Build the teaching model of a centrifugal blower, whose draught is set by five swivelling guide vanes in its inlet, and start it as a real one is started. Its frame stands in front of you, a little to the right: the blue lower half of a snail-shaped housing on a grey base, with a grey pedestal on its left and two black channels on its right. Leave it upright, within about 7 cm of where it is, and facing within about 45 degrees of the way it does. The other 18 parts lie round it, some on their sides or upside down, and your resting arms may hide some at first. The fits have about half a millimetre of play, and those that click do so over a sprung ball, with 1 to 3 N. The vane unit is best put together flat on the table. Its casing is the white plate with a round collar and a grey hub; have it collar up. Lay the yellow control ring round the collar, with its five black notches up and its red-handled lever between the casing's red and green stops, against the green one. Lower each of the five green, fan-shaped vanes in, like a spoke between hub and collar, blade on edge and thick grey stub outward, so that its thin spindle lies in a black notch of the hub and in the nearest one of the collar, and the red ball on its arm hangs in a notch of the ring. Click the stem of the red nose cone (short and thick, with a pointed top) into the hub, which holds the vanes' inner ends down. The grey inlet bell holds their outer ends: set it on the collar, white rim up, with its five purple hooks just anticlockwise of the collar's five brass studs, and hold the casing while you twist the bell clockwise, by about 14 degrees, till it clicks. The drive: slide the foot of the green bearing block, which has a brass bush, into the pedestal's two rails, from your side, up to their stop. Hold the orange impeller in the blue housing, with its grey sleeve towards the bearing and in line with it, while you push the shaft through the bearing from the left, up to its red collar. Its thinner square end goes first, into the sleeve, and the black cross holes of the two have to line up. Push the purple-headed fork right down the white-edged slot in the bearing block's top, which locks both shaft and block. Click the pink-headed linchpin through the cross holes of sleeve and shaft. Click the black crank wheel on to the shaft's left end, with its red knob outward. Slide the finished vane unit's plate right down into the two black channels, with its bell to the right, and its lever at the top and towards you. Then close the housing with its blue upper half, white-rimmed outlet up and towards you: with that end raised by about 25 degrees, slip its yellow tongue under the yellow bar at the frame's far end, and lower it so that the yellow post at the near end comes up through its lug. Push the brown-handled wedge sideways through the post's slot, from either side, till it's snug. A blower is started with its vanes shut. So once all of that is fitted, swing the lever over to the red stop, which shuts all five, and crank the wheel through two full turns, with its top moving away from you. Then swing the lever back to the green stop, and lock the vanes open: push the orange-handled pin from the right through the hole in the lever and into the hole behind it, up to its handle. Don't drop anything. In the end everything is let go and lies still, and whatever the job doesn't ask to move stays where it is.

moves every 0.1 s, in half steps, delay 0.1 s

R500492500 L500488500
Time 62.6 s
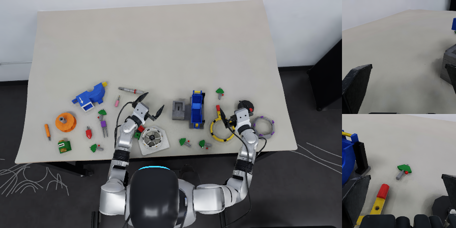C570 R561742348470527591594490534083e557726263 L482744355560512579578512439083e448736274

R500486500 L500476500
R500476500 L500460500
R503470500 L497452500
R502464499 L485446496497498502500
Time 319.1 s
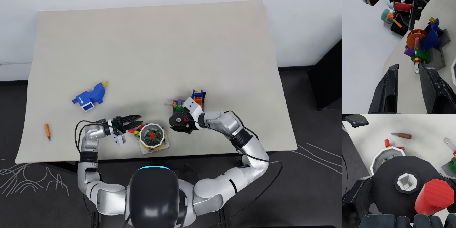C570 R497723324422562507539539583070e560693287 L472722326595508531509586449022e425726270

R428494503485466506490 L511502502
R439494507489470505490 L510502500
R457496509494478505490 L508502501
R465494510496484505490 L508502501
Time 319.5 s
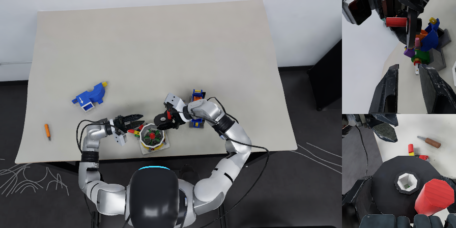C570 R487723324421560490524546586070e551693295 L472722327595508531509586449022e426726271

R480494507498492504490 L507502500
R489494505 L504502499
R494490502 L504502499
R493490500 L504502499
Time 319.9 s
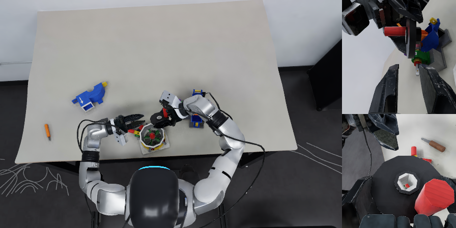C570 R486724326421560487522548585070e547693298 L473722327595509531509586449022e426726271

R492488499 L503502498
R492488499
R494490499
R497494500
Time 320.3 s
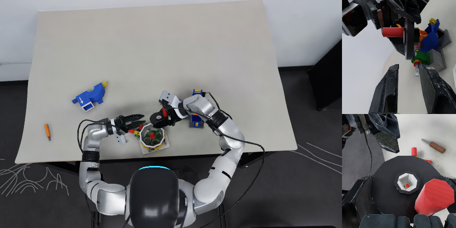C570 R485723326421560487522547585070e547692298 L473722327595509531509586449022e426726271

R497496500
hold
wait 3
L514502505
L528504512
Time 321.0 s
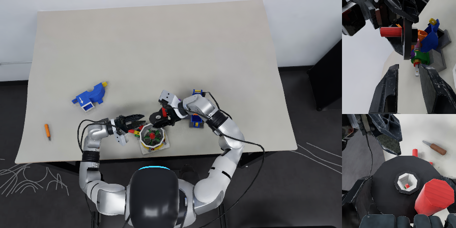C570 R485722325420559487521547586070e547692298 L475723327595508531509586449022e427727272

L535504514
L531502512
L526502508502500499500
L516500505
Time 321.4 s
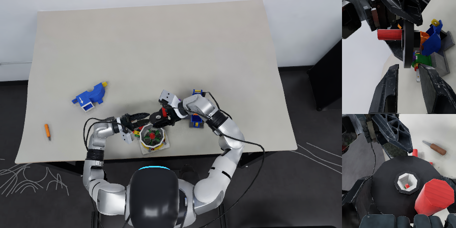C570 R485722326420559487521547586070e547692298 L479723328595508531509586449022e429728273

L514500505
L512500506
L516500508
L516500508
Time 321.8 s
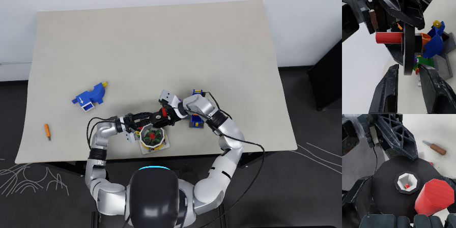C570 R485722326420559487521547586070e547692298 L482723329595507531510586450022e430729274

L516502508
L511502505
L505500504
hold
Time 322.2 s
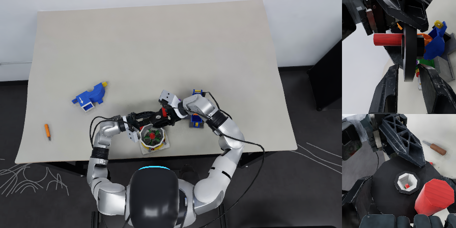C570 R485722326420559487521547586070e547692298 L484724330595507531510586450022e432729275

hold
hold
L501498502500500500478
L501500502500500500478
L501500502500500500491
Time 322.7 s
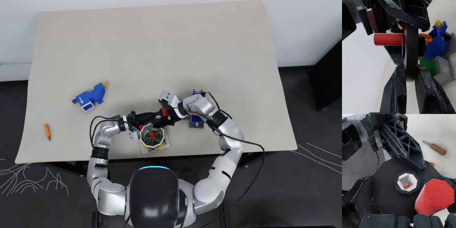C570 R485723326421559487521547586070e547692298 L484724330595507531510586450008e432729275

L500500500500500500493
L500500500500500500493
L500500500500500500493
R500500500500500500514
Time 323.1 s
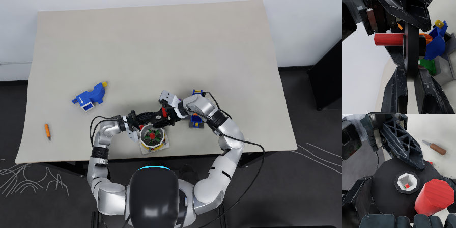C570 R485723326421559487521547586071e547692298 L484724330595507531510586450008e432729275

R499500498500500500512
R499500498500500500509
hold
hold
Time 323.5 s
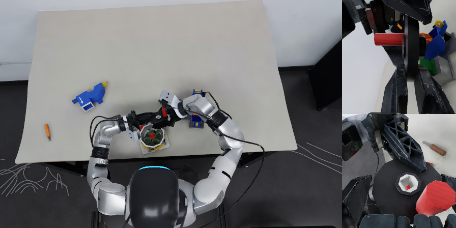C570 R484722326420559487521547586081e547692298 L484724330595508531510586450008e432729275

hold
R513494501
R521486502
R532478504
R541474505
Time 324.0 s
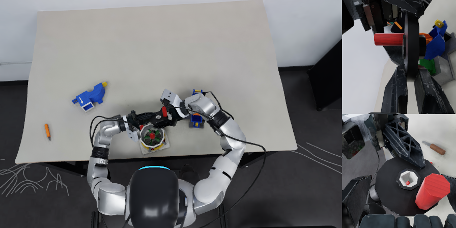C570 R487720326420558486520547586081e549691297 L484724330595508531510586450008e432729275

R550472508
R553470509
R556470509500502497500
R560474511501504494500
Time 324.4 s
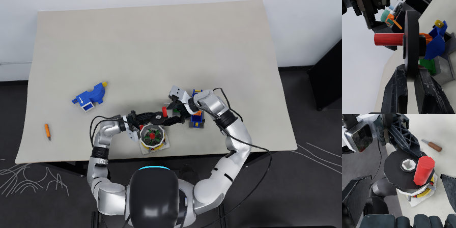C570 R495713327420558487520547586081e553686294 L484724330595508531510586450008e432729275

R575484512505514489500
R588496513509524486500
R610510512515536479500
R619520510517542475500
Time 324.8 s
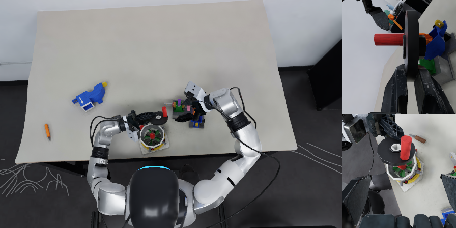C570 R511711329424565501535540585081e559683288 L484724330595508531510586450008e432729275

R620522509516544474500
R621520511518546474500
R621518514518548474500
R623518513520548473500
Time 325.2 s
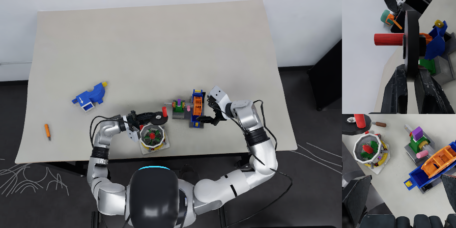C570 R534715330440575529564523573081e567681276 L484724330595507531510586450008e432729275

R611514514518542477500
R600514512516538478500
R584512511514532482500
R576512509511528485500
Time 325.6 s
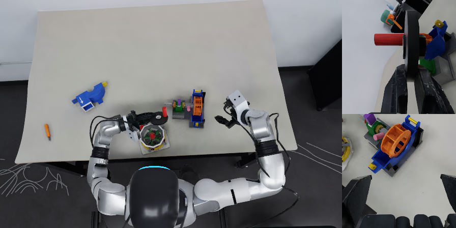C570 R551717332459578548582507557081e569679267 L484724330595507531510586450008e432729275

R559510507509522489500
R550510504506518491500
R533506501504512495500
R520506500500506497500
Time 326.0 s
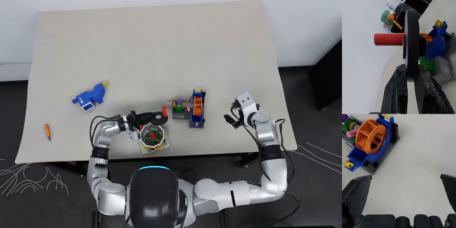C570 R558718333468577555587500550081e569678264 L484724330595507531510586450008e432729275

R514506499
R515506497
R512506496
R512508496
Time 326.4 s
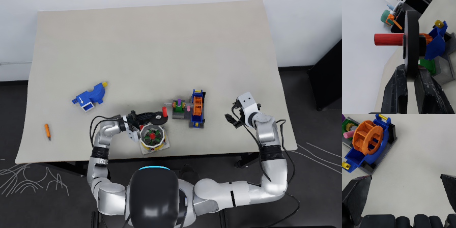C570 R559718333468577556587500549081e569678264 L484724330595507531510586450008e432729275

R510506497
R509502499
R504500499
hold
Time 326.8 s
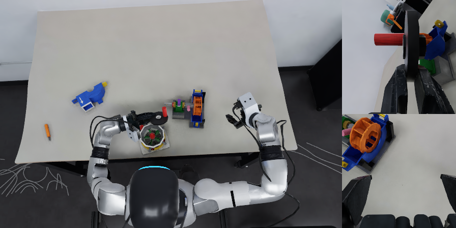C570 R560719333470577556588500548081e570678264 L484724330595507531510586450008e432729275

hold
hold
L497502502488490501493
L495504506476480500493
L491506509461468501493
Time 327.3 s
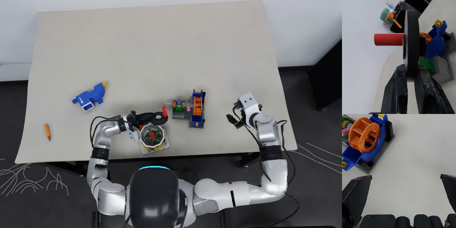C570 R560719333470577556588500548081e570678264 L484725330593510534512582444008e431729273

L487504512453462500493
L485506513444456501493
L482508516440452502493
L481512514435450502493
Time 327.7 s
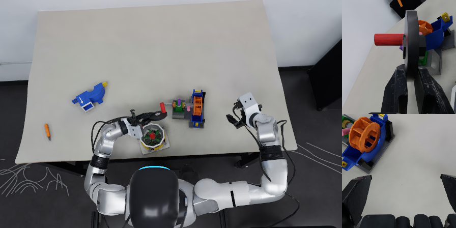C570 R560719333470577556588500548081e570678264 L482725332583523550527562426008e430730270

L478516514434448501493
L478520511432448502493
L479526508432448502493
L477526506431448503493
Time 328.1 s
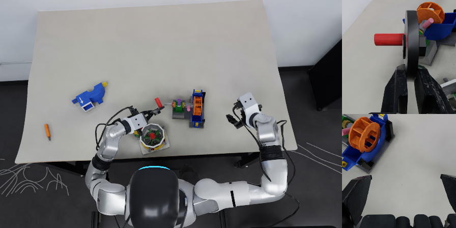C570 R560719333470577555588500548081e570678264 L480726334567545559550532420008e432727276

L475532506432450502493
L477530502452466502493
L483522497474480504493
L487522507475470503493
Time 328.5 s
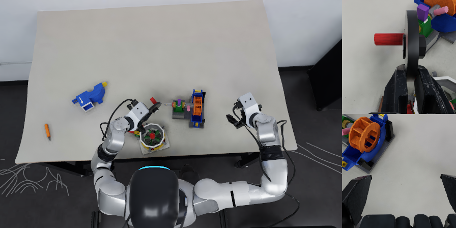C570 R560719333470577555588500548081e570678264 L477730335553563557567510426008e435722286

L490524517467452502493
L503538518468434493493e511482522
L509552523475420489493
L510562535485408489493
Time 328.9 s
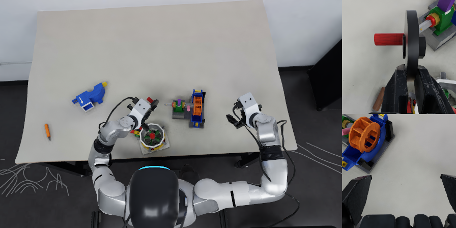C570 R560719333470577555588500548081e570678264 L479737339534569564587501451008e438722288

L508570539491410494493e561542488
L495552541502428506493e534518493
L508540531505448506493
L522524516502470503493
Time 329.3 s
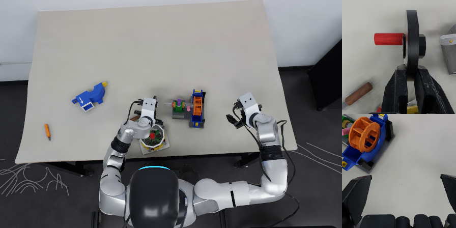C570 R560719333470577555588500548081e570678264 L482745344510571570599499486008e447727287

L520512510504482505493
L516504505504492505493
L518498504505498504493
L511496505
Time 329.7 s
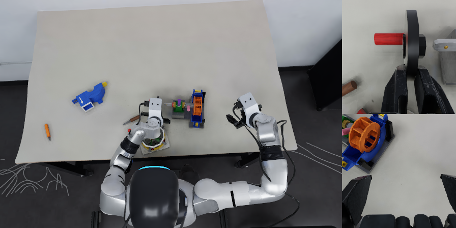C570 R560719333470577555588500548081e570678264 L485747345504571570600500494008e452728287

L504496505
L501496504
L502494503
L500494503
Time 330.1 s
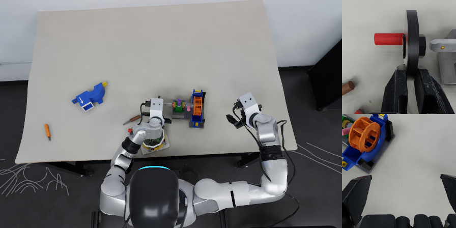C570 R560719333470577555588500548081e570678264 L486747345504571571600501494008e453728287

L500494503
L501496502
L501496502
hold
hold
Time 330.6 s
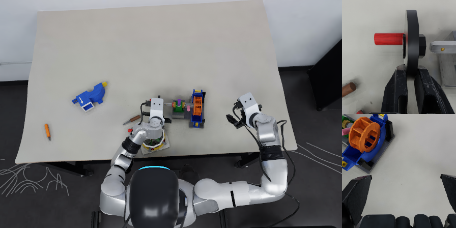C570 R560719333470577555588500548081e570678264 L486747345503570571600502494008e453728287

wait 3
L502500499503500500493
L503500500506500498493
L503502500509500499493
L502502499509500499493
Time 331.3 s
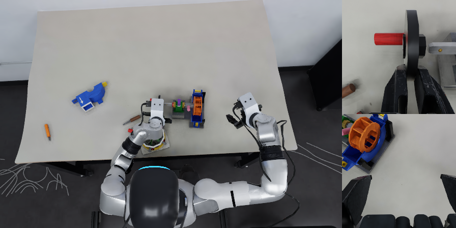C570 R560719333470577555588500548081e570678264 L487747345504568574600501494008e452728286

L500502500510500500493
L500502500510498500493
L498502501510498500493
L497504500509498499493
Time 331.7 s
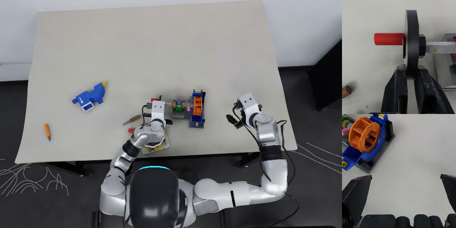C570 R560719333470577555588500548081e570678264 L487747345504563577600502494008e452729285

L499502498506500498493
L496502501
L496502501
L496504501
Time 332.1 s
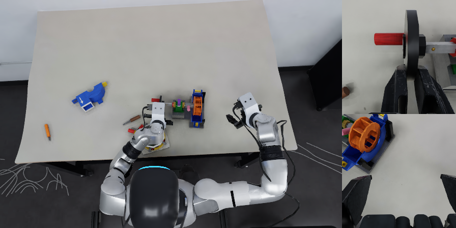C570 R560719333470577555588500548081e570678264 L487747345505561579600501493008e451730284

L496504501
L497504500
L497502500
hold
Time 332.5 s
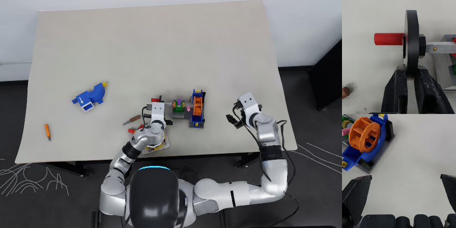C570 R560719333470577555588500548081e570678264 L487747345504561579600501494008e451730284

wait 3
L502502499
L502502499497500500493
hold
L502500499496500501493
hold
L503498500497500500493
L504500499496500498493
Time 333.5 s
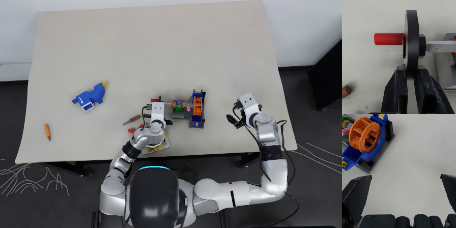C570 R560719333470577555588500548081e570678264 L487747345504563578600501494008e452730284

L506498498
L507498500
L507500500
L506500501
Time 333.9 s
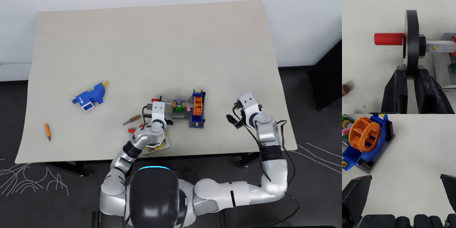C570 R560719333470577555588500548081e570678264 L488747345504564577600500494008e452730284

L507500500
L510500500
L516500498
L517500500
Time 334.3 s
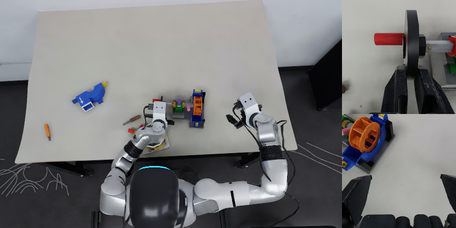C570 R560719333470577555588500548081e570678264 L490748345505564577600500494008e454730285

L516498498
L514500499
L517500500
L519500499
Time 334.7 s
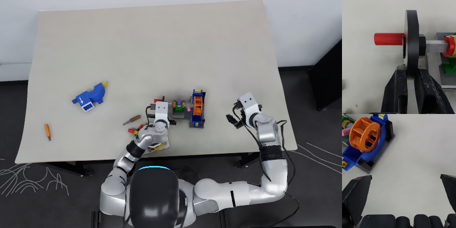C570 R560719333470577555588500548081e570678264 L492748345504564577600500495008e456730285

L520500498
L520500498
L519498499
L519498499
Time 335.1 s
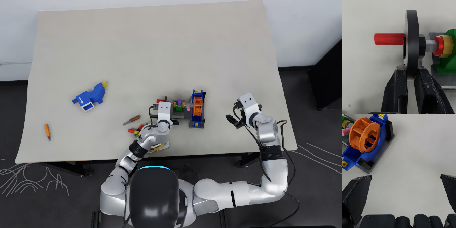C570 R560719333470577555588500548081e570678264 L494748345504564577600500495008e457729285

L520500498503500500493
L520500498
L512500499
L507498500
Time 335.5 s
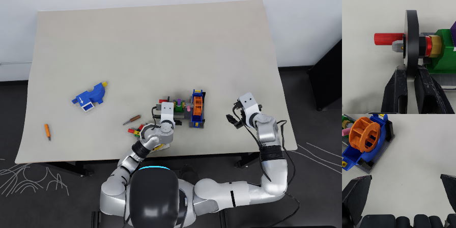C570 R560719333470577555588500548081e570678264 L496748345503563577600500495008e459729285

L504498499
hold
hold
hold
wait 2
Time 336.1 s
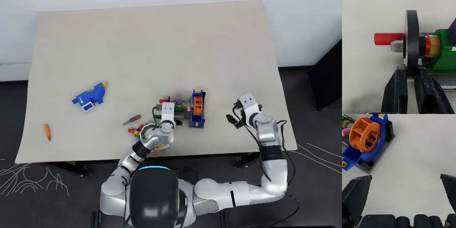C570 R560719333470577555588500548081e570678264 L496748345503563578600501496008e459729285

hold
L506500498502502499493
L509500499503502498493
L509500499
L509500499
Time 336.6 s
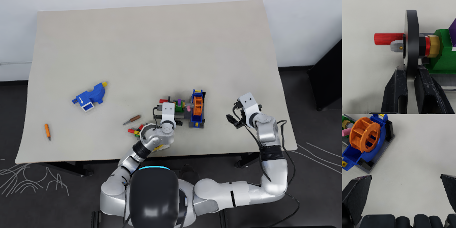C570 R560719333470577555588500548081e570678264 L496748345502562578600502496008e459729285

L508500497
L508500497
L508500497
L508500497
L508500497
L506500498
L506498498
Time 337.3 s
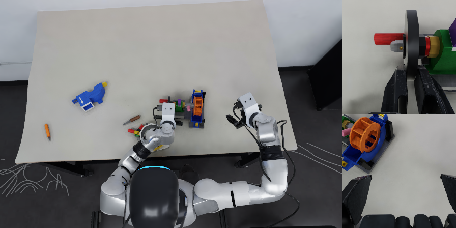C570 R560719333470577555588500548081e570678264 L497748345503562579600501496009e459729285

L506500498
L504500499500502497514
L504498499500502497510
L504498499499502498506
L496500501
L496500501
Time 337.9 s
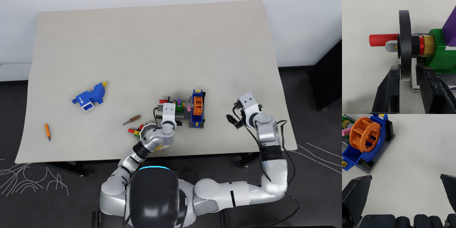C570 R560719333470577555588500548081e570678264 L498748344505562579600500494018e459729285

L497500502
R490496503502496499500 L496492491
R476492505503490498500 L494484482
R461488508505484496500 L492474469
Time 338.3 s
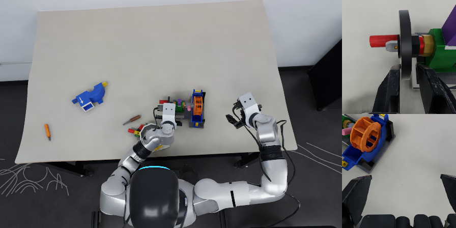C570 R559718333469577555587500550081e569678264 L498746343505562579600500494018e459730284

R454484511505480494500 L489474461
R448482513507478493500 L463476460500506503500
R443480514507476493500 L440482465498510504500
R442480512507474493500 L401488473497518507500e432514478
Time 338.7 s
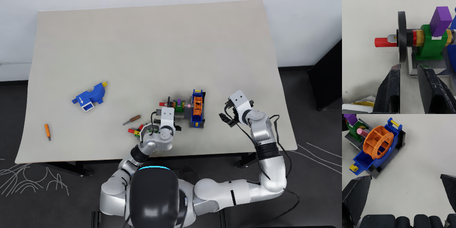C570 R550716335464576554579495560081e569679267 L494741337509562578599499490017e455731282

R441480513507474493500 L380494478495526506500e402504477
R443480514509474491500 L366496478494538509500
R443480514510474493500 L369494476494546509500
R443478514510474493500 L385494470490556507500
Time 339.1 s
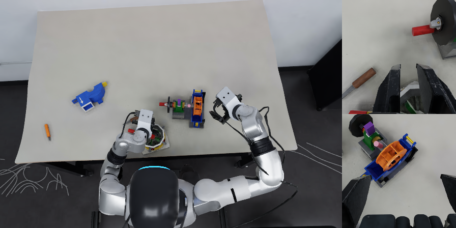C570 R540712338459575551569489572081e568680272 L473740333523565573595502468017e436728277

R442478515507476493500 L392494470489562508500e360404443
R442478515509476491500 L408494475488562514500e378382447
R445480513509476491500 L441492476489568513500
R448484513509476491500 L499494481490570507500
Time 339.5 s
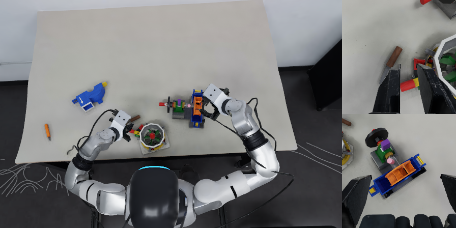C570 R528708340453575547554482582081e565680279 L459739326549572548570500428017e417713272

R443482514507474493500 L521498488491564511500
R448482513507478493500 L540506493493548510500
R453482514507480493500 L533520501494530512500
R463486510505484494500 L522528504496512508500
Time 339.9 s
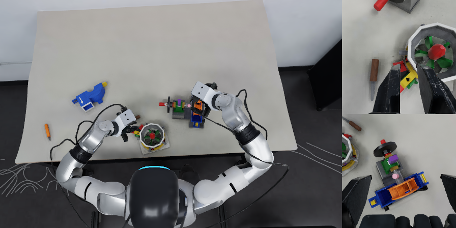C570 R519705342449575543542478588081e562680284 L468739323560575527543499410017e416707276

R468488511506486495500 L511526512500502507500
R476490508505488496500 L496522515502494506500
R480490507505490496500 L488518521504492505500
R486492505505494496500 L481510521504490505500
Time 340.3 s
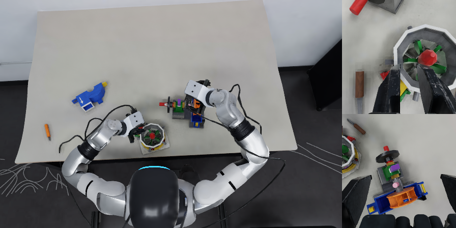C570 R515704343448575541537476590081e560679286 L472742323560576524539497408017e418709279

R492494503 L480504520505490504500
R494494502 L480500517505490504500
R494494502 L480498517505492504500
R494494502 L480498517504492502500
